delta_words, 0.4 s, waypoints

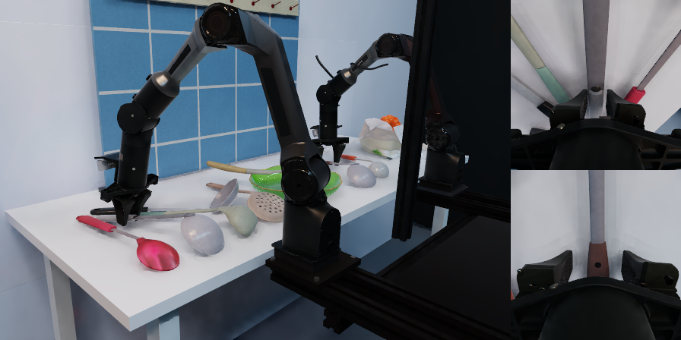R 242 339 1319, 4 100 -9, -94 1 -35, 55. L -264 332 817, -19 98 9, -47 -1 -89, 26. Camera 358, 0 27 96, 100 -1 0

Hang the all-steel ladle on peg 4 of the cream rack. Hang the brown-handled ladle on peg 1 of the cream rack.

R right 1 down 2 near 1 tipaway 0 close 55 L right 2 down 2 away 1 tipaway 0 close 26
